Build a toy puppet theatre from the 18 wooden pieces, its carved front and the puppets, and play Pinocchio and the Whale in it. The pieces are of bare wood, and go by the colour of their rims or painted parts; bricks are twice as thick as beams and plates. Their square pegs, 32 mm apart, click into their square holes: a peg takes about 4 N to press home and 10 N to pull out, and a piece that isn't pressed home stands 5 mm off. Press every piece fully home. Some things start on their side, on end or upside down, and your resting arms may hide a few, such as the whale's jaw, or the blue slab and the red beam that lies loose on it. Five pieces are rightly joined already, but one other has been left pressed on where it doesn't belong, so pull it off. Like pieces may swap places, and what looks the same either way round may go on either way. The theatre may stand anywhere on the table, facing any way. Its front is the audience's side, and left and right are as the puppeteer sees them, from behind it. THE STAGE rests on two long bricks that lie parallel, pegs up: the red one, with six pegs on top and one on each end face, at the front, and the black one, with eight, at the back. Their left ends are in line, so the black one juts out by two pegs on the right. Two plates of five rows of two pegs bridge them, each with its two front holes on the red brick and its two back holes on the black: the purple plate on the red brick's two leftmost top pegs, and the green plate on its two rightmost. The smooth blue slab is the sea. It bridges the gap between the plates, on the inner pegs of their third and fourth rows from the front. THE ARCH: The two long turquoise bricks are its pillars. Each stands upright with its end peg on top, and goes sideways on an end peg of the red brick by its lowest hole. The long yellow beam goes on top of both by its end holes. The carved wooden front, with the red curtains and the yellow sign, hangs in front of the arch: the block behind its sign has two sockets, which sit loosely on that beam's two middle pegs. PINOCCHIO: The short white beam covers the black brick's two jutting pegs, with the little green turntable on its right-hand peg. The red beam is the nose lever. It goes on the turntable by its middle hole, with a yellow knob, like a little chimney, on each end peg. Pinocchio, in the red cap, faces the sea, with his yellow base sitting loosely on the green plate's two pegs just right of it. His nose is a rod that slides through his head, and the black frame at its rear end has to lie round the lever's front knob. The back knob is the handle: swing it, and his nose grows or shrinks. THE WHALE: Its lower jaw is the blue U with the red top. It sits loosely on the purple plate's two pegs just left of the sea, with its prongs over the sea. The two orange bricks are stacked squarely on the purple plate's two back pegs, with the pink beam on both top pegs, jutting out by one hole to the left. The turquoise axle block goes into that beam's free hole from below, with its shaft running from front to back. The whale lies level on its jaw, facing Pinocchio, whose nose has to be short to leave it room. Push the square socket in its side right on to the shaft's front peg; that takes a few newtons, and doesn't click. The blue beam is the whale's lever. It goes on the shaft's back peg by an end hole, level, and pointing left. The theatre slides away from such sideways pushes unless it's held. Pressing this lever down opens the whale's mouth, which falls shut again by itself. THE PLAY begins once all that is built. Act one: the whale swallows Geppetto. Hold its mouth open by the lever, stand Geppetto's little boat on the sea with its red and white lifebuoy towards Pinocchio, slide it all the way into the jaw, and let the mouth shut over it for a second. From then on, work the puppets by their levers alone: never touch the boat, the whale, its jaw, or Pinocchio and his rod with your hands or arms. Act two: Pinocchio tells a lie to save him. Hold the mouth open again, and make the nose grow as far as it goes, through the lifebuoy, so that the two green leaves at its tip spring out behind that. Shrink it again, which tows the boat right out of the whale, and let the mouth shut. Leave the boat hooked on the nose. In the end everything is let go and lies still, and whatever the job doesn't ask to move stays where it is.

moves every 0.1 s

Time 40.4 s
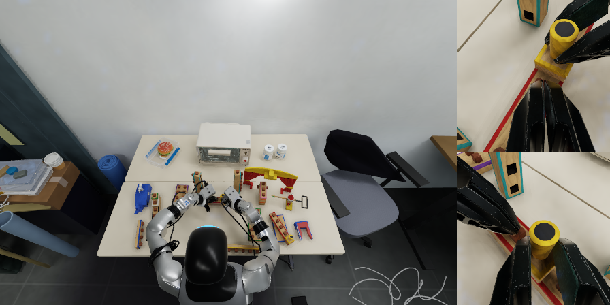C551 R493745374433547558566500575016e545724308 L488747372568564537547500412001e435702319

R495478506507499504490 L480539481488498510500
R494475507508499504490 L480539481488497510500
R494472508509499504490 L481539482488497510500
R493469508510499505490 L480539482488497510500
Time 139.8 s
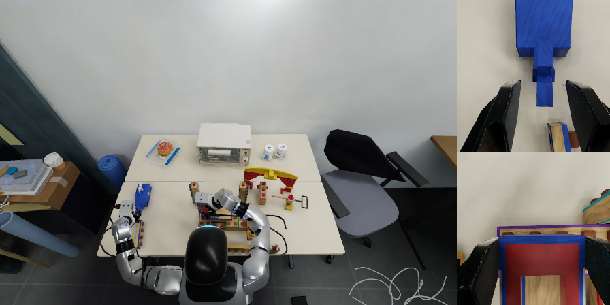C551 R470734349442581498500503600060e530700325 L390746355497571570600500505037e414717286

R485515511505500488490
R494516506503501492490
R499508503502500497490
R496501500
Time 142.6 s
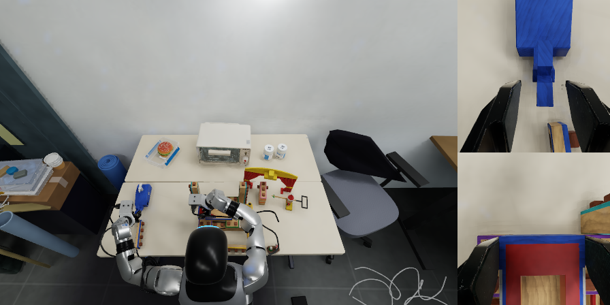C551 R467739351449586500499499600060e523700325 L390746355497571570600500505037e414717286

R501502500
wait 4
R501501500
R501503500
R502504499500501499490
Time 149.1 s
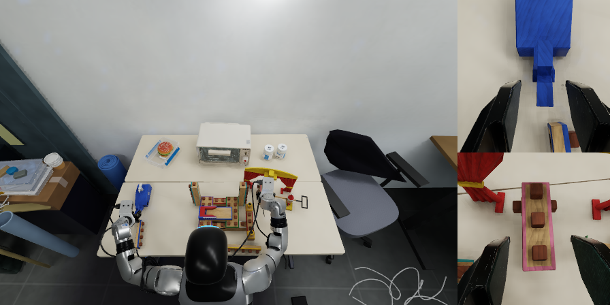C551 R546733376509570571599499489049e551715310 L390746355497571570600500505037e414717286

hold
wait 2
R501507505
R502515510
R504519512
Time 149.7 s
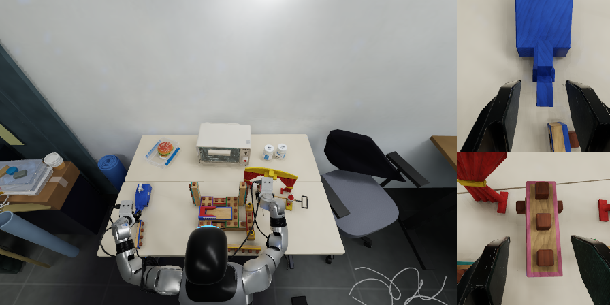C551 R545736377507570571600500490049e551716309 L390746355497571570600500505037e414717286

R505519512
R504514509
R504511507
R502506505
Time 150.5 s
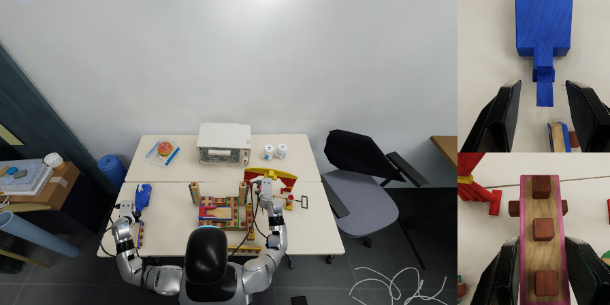C551 R546742381508570571599499490031e551716309 L390746355497571570600500505037e414717286

R501499501500501500487
R501499501500501500487
R501499501500501500487
R500491501
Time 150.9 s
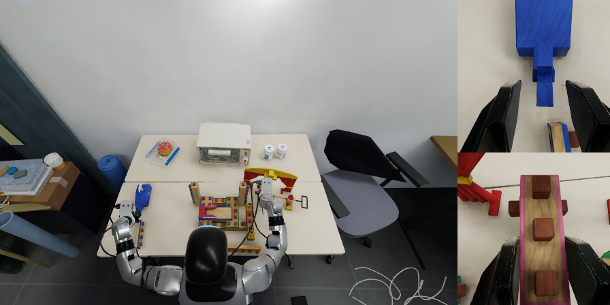C551 R546742381508571570599499489031e551716310 L390746355497571570600500505037e414717286

R500482500
R498479497501497504490
R497481494502495508490
R497482484504489513490
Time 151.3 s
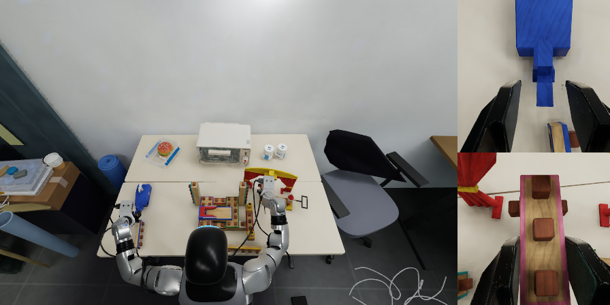C551 R547736379503570571600504492031e553714309 L390746355497571570600500505037e414717286

R494483474505484518490
R495474467510481518490
R493463467514481518490
R493449465520482516490
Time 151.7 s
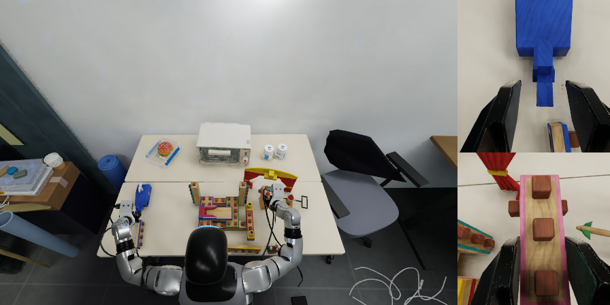C551 R548730367476562575597523512031e562713296 L390746355497571570600500505037e414717286

R493439464525483515490e519493452
R487438464526482514490e513496457
R480440466525481515490
R469452468519478515490
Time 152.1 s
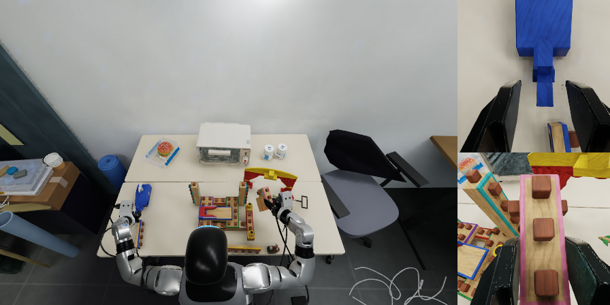C551 R543712355451536580586533539031e567713283 L390746355497571570600500505037e414717286

R464467468513476514490
R457485470507474510490
R452498471503473506490
R443508475502472499490
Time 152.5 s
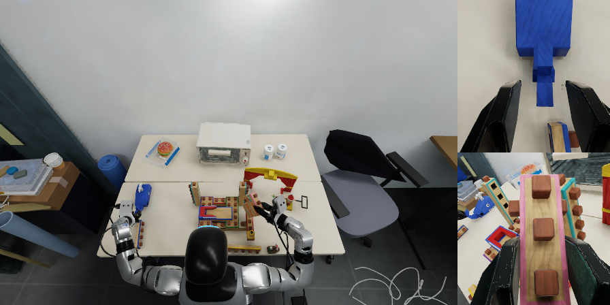C551 R528707344426523563566536566031e566715282 L390746355497571570600500505037e414717286

R436515479503471494490
R431515484506471492490
R429515486506471492490
R428513489505472492490
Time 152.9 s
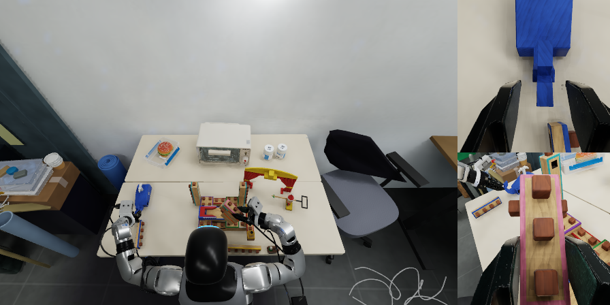C551 R503709338410526535541522588031e562716292 L390746355497571570600500505037e414717286

R429514490504473491490
R431520493503475486490
R433525495503476481490
R449531500503482474490
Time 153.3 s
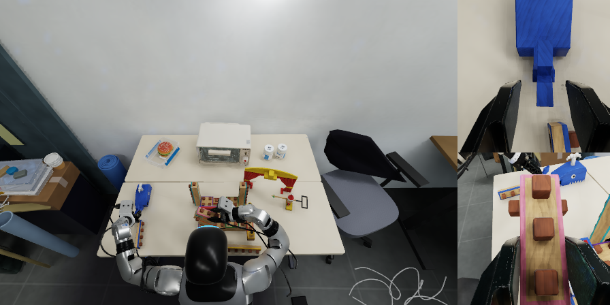C551 R478713335408539507512509599031e551712311 L390746355497571570600500505037e414717286

R463535503504487470490
R482532506504493471490
R492525506504495474490
R500522508502499483490
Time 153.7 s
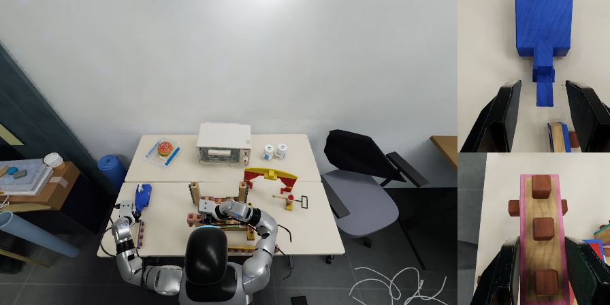C551 R470722336425567502501499600031e540704321 L390746355497571570600500505037e414717286

R501520508500500491490
R500513506
R498504503
R498500502
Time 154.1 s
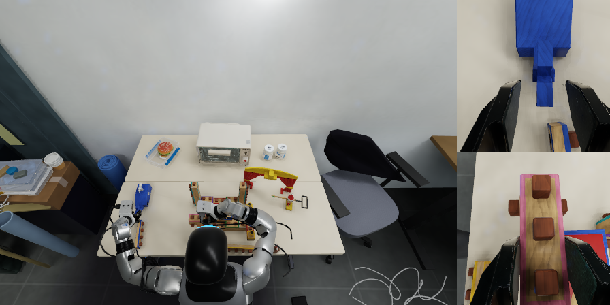C551 R471727337430571502501499600031e539703322 L390746355497571570600500505037e414717286

R498499501
R498498501
R498498501
R499498501
R499498501
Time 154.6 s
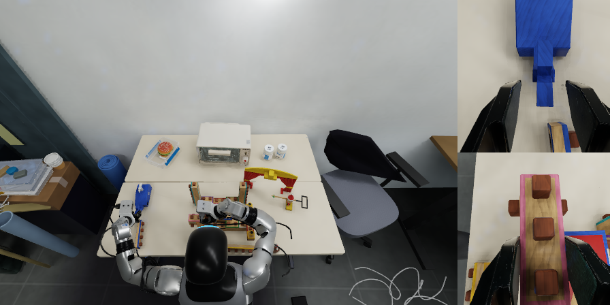C551 R471727337429571501501499600031e539703322 L390746355497571570600500505037e414717286

hold
hold
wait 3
R501500502
R502501503
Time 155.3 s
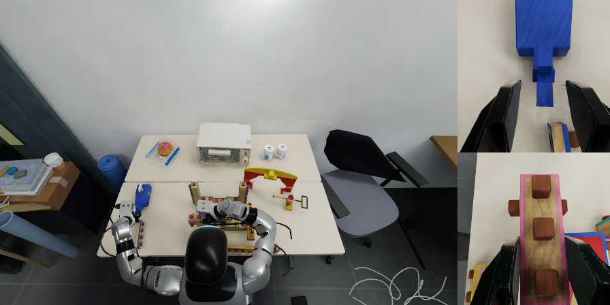C551 R470726337429570501501500600031e539703322 L390746355497571570600500505037e414717286

R503501505
R504502506500500498490
R503503504
R502502503
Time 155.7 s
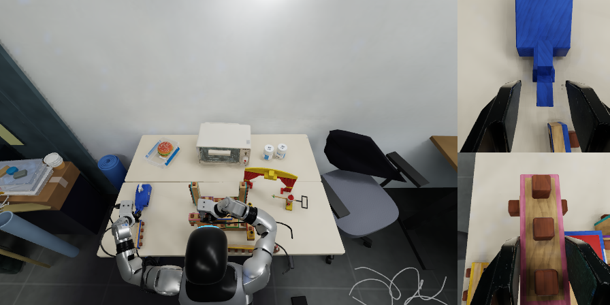C551 R471727338429571500501500600031e539703322 L390746355497571570600500505037e414717286

R502502502
R501502501
R501502501
R502501501
R502501501
R501502501
R501501501
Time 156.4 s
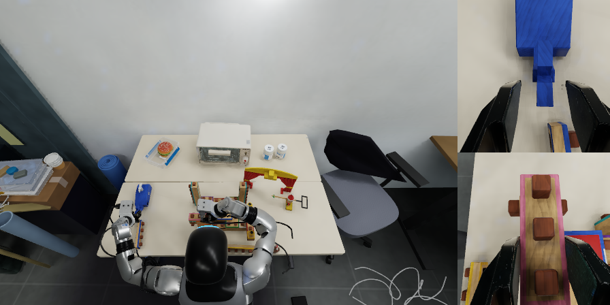C551 R471727338429571500501500600031e539703322 L390746355497571570600500505037e414717286

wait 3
R501502500
R502504500
R502505499499500499490
R503507499
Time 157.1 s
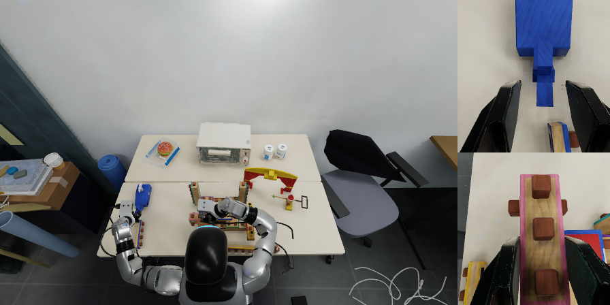C551 R471728339429571501501499600031e539703322 L390746355497571570600500505037e414717286

R504509499498501498490
R504510498498501497490
R505510498497501497490
R506512498497501496490
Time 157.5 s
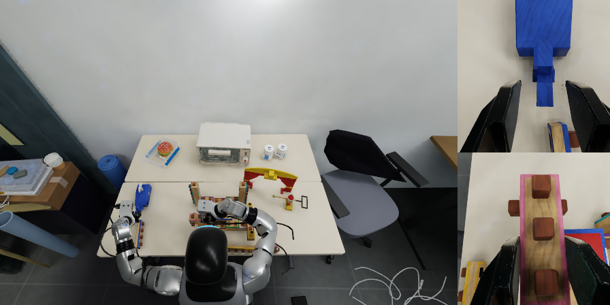C551 R471729339429571501501499600031e539703322 L390746355497571570600500505037e414717286

R507515497496502496490
R508517497495502495490
R508518496495502495490
R509519496494502494490
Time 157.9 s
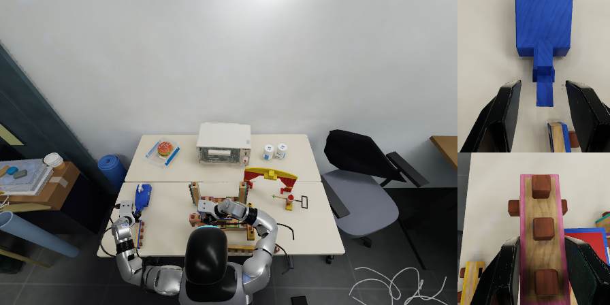C551 R471730339429571501501499600031e540704321 L390746355497571570600500505037e414717286

R511520495494502493490
R512521494493502493490
R511520494494502493490
R511519495494502493490
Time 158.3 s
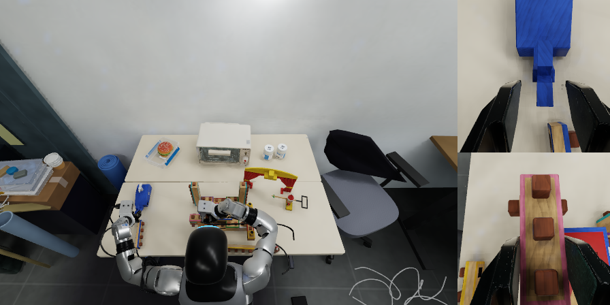C551 R471730339429571501501499600031e540704321 L390746355497571570600500505037e414717286

R511519495494503493490
R511519495493503493490
R511519495494502493490
R511519494493502493490
R511519495494502493490
R511519495494502493490
R511519495494502493490
R506511497496502496490
R502503499499501499490
R500500500500500500490
R499499500500499500490
R500499500500500500518
R500500500500500500518
R500500500500500500513
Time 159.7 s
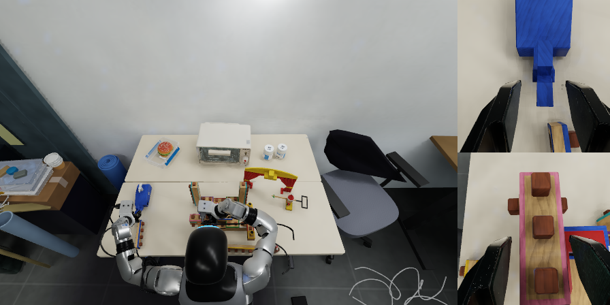C551 R471730339430571501501500600047e540704321 L390746355497571570600500505037e414717286

hold
hold
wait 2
R504492500
R508485499
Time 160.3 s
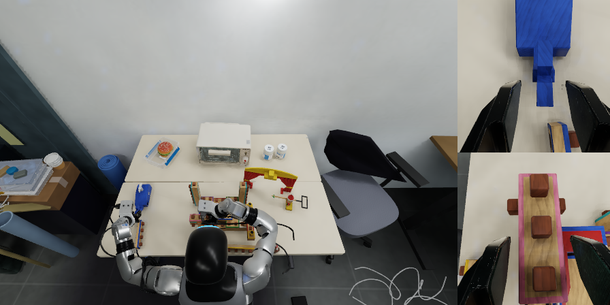C551 R472729339430571501501499600048e540703321 L390746355497571570600500505037e414717286

R511480499
R511479497
R513480498498502507500
R514481498496504514500
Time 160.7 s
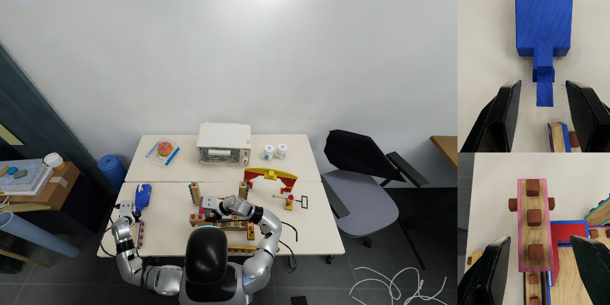C551 R477722340427568503503500600048e545701319 L390746355497571570600500505037e414717286

R529480502497509521500
R542477506500513524500
R556480510503518519500
R560481511504520515500
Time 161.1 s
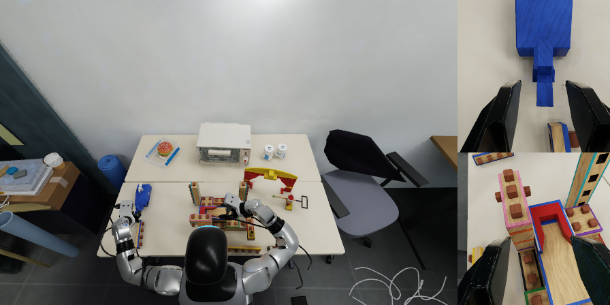C551 R494718343416551517523505597048e559706306 L390746355497571570600500505037e414717286

R564486512504521509500
R566489512503522506500
R567493513502522503500
R569496514501523501500
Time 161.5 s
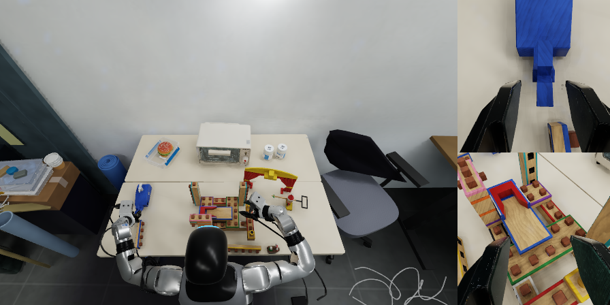C551 R518718348421547541549507587048e568704289 L390746355497571570600500505037e414717286

R571499514500524499500
R573502513499524497500
R574506511498524495500
R575509510498524493500
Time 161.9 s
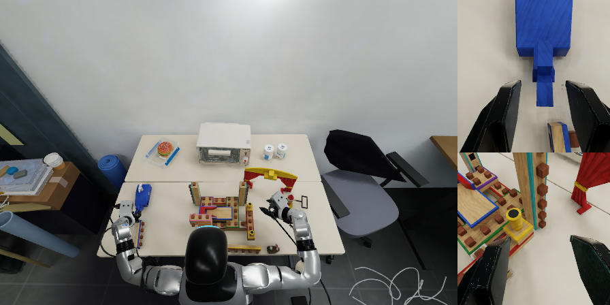C551 R543720352438550560572507569048e570702282 L390746355497571570600500505037e414717286

R575513511498524492500
R574516512499524492500
R567519514500522493500
R560521515501520494500
